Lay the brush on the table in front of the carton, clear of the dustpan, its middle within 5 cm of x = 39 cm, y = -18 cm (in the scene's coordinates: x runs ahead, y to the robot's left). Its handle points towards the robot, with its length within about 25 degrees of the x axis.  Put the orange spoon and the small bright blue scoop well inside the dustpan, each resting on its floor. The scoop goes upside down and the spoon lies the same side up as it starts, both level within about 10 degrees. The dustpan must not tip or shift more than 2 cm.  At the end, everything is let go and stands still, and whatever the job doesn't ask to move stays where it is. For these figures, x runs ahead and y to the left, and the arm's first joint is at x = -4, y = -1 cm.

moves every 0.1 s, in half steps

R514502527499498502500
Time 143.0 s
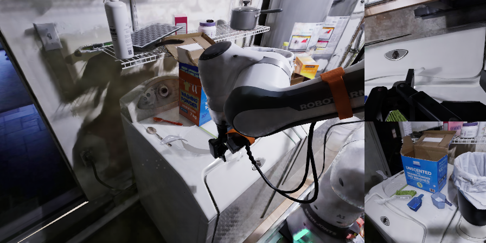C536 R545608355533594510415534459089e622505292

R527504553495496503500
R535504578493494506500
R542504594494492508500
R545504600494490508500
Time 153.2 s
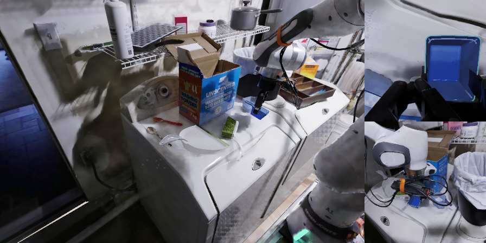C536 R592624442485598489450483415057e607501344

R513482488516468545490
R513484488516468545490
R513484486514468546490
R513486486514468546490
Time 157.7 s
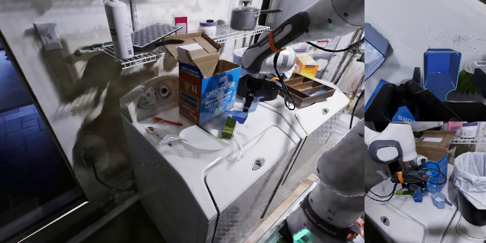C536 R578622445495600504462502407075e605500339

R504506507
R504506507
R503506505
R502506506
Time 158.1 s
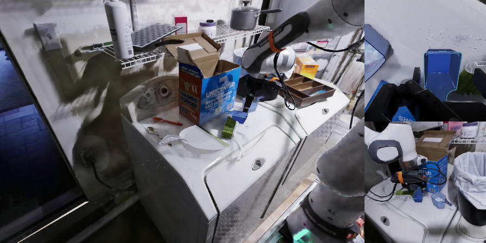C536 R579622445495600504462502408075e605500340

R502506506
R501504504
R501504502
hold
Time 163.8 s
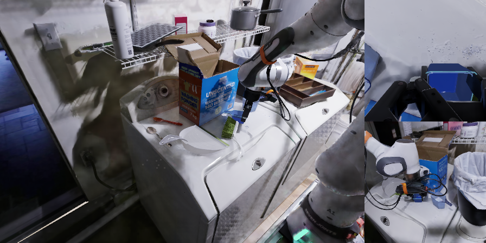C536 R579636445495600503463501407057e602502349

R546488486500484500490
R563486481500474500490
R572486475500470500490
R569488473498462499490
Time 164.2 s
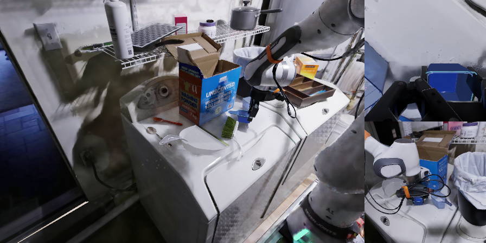C536 R587635445495600504475502403057e604502347

R564492475496456499490
R558494476496450499490
R550496478496452499490
R539498481496462499490
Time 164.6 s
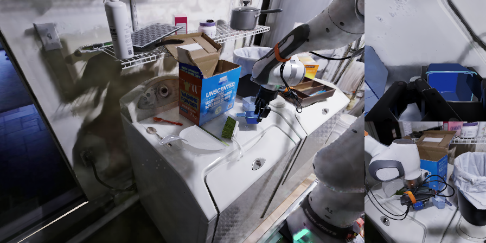C536 R596634443495600503498503400057e606501345

R532498481494468502490
R526500483494472502490
R524500483494476502490
R523500486496480499490
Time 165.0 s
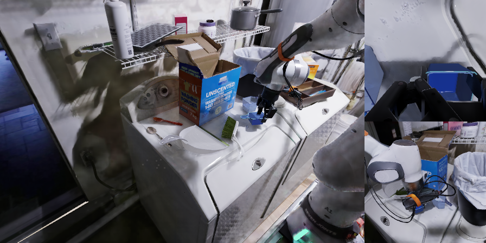C536 R599634442494600502512502401057e607501345

R521502486496484499490
R519506487496486499490
R521508486496488499490
R519508487496492499490
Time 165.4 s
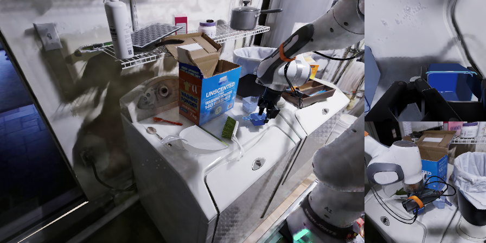C536 R602635442495600501519502402057e607501345

R514506490496496501490
R510504491
R506504492
R504504493
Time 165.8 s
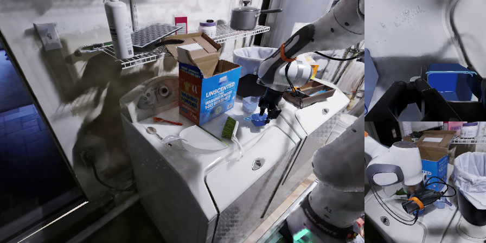C536 R603635441494600501520502402057e607501345

R504504493
R502504493
R501502496
hold
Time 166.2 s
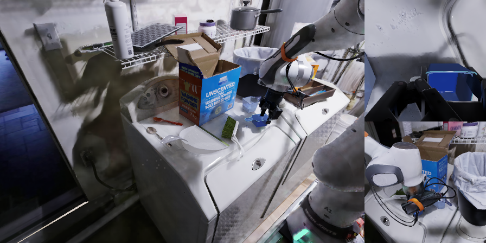C536 R603636440494600500520501402057e607501345

hold
hold
hold
hold
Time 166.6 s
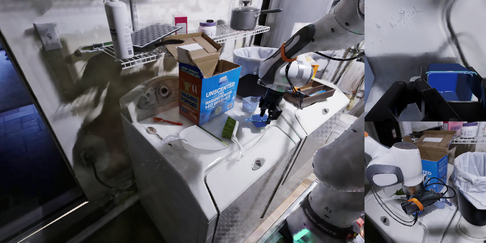C536 R603636440494600500520501402057e607501345

hold
hold
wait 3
R501500502499500498529
R501500502498500499529
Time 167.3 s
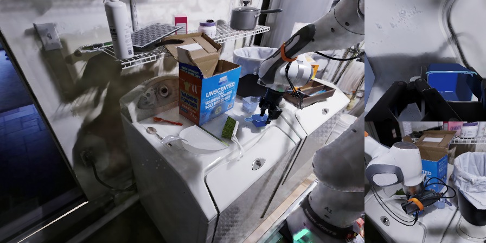C536 R603636440494600500520501402057e607501345

R501500502499500498529
R501502502499500498521
R502502501499500498512
hold
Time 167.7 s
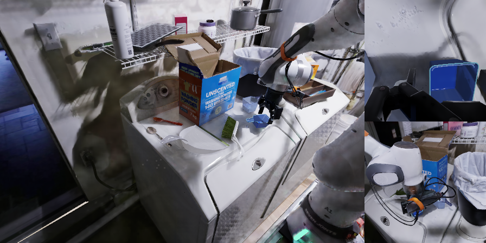C536 R603635440494600499520500402086e607501345

hold
hold
hold
hold
hold
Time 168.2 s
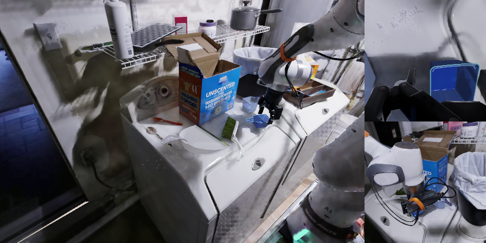C536 R603636441494600499520500402086e607501345

hold
hold
R493502498503502487500
R484504496506500476500
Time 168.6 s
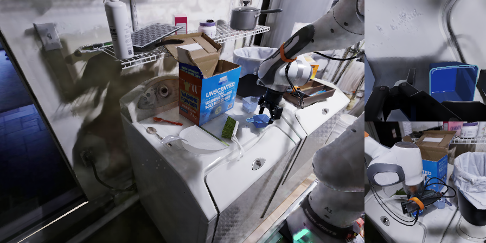C536 R604636440498600499520499402086e607501345

R474504495508500467500
R463506493511498464500
R463506493514500465500
R468508490512500468500
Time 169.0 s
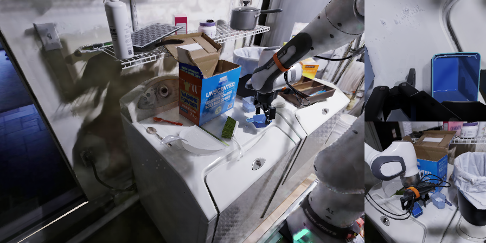C536 R600636441519598502521499402086e605501345

R475508490510500475500
R478510487508500477500
R480510487506500476500
R478508487506500476500
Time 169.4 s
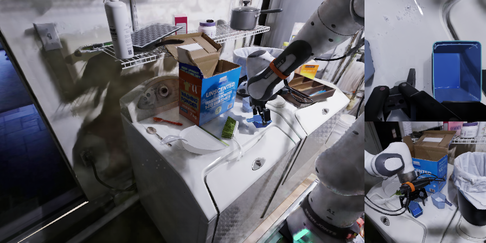C536 R598636440531595507521500402086e603501346

R480506489504500482500
R484504494502500491500
R491504498
R496502499
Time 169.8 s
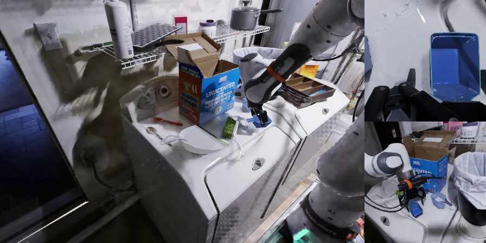C536 R596637439538592508520500402086e602502346

R496504499
R495504497
R495504497
R496502499
R496502499
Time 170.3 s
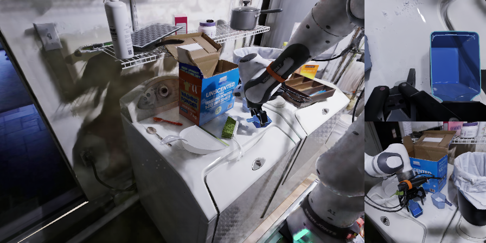C536 R596637439538592508521500402086e602502347

hold
hold
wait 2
R502498499508498506500
R504498499516496512500
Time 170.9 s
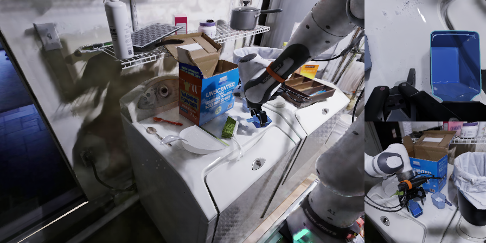C536 R596637439538592508521500402086e601502347

R501498498524494519500
R503496489529494523500
R504494482522496519500
R501492479514496515500
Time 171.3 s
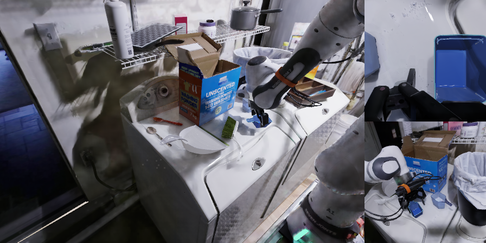C536 R596638441532593519522512403086e604501345

R497490480509498510500
R494490485506498509500
R494492487506498507500
R495494489504498507500
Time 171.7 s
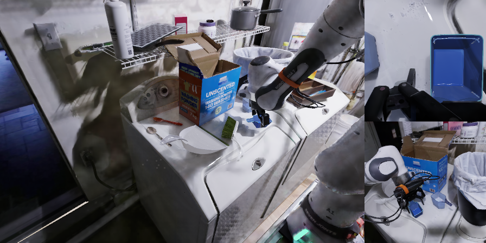C536 R596637440529593521522515404086e605500342

R497496488503498505500
R500496492
R498496494
hold
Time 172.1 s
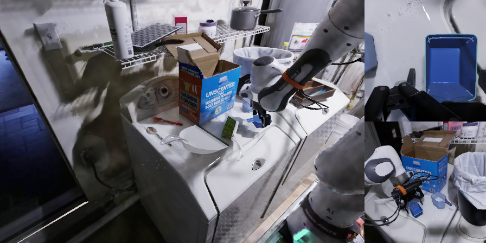C536 R596637438527594522522517404086e606500340

hold
hold
R499502502
R501502504
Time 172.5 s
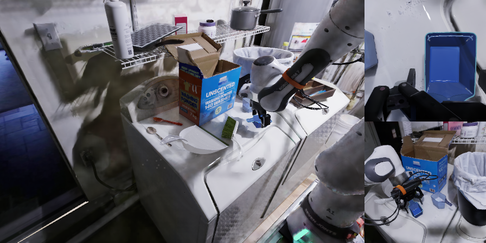C536 R596636438527594523523517404086e606500340

R501502504
R501502504
R501502504
R501502504
R501502504
R501502504
R501502504
R501502504
R501502504
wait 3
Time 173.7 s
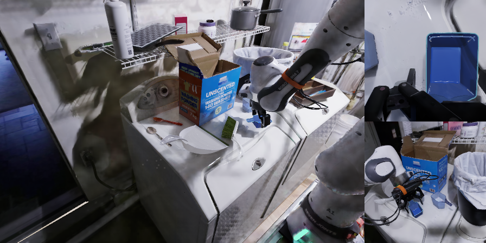C536 R596637439527594522523516404086e605500340

hold
hold
hold
R501500498500500500460
R501500498500500500460
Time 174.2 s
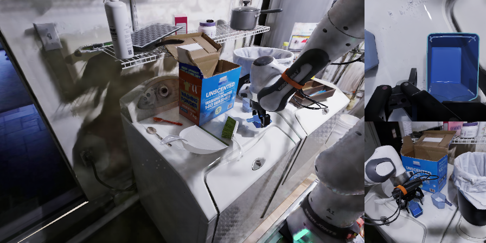C536 R596637439527594522523516404077e605500341

R501500498500500500460
R501500498500500500460
R499500498500500500460
R501500498500500500460
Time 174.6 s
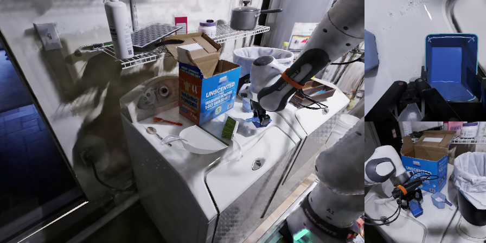C536 R596637439527594523523516404057e605500340

R501500498500500500460
R501500498500500500460
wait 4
R495482497493498512490
R491462498486494524490
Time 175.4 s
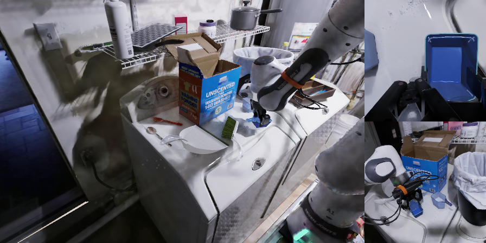C536 R596637439527594522523516404057e606500340

R487456497483492536490
R484454500482490540490
R481462497480488543490
R476470496480488543490
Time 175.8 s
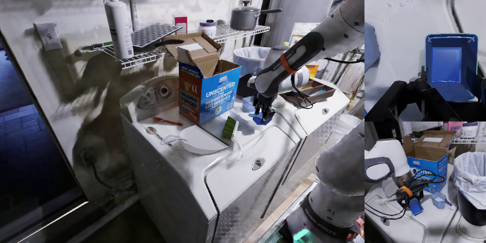C536 R595632438505599512525510404057e608499337

R474474497479488545490
R473476499479488545490
R472478503479488545490
R471480508479488545490
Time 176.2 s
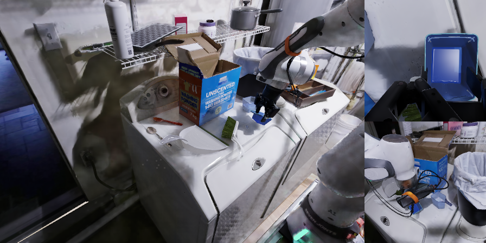C536 R594629436485599502528506404057e609499337

R470486510479488545490
R468490513479488545490
R470496512479488545490
R471498514478488543490
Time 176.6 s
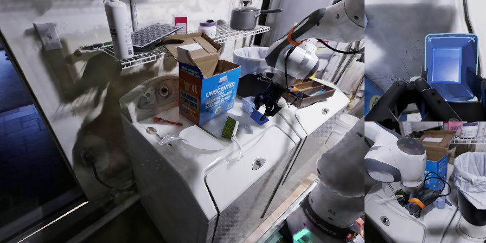C536 R590627435462592489533502406057e609501343

R473500515479488545490
R471502516479490545490
R472504518479490545490
R472504518478490543490
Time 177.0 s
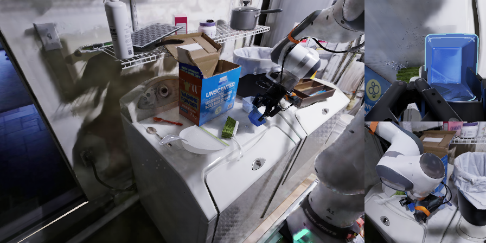C536 R587627433444580477538500408057e607504353

R478504518484492533490
R476504519484492533490
R474502517485492535490
R476500517488494532490
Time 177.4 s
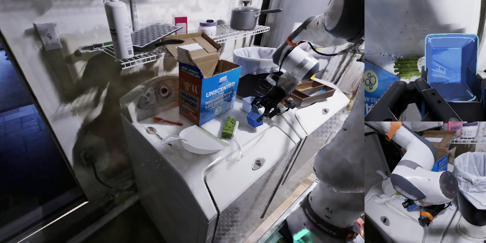C536 R585628433434568468542498409057e607508363

R482502519492496523490
R485500521495498514490
R484496519498500509490
R484492517500500508490
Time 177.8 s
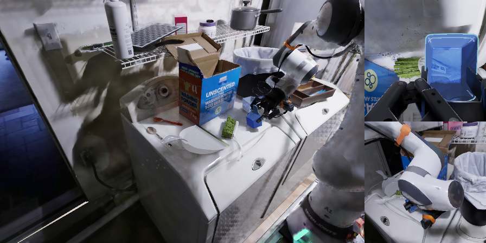C536 R585629434432564465544498410057e607511367

R486490516500500508490
R489492513
R496498509
R499502504
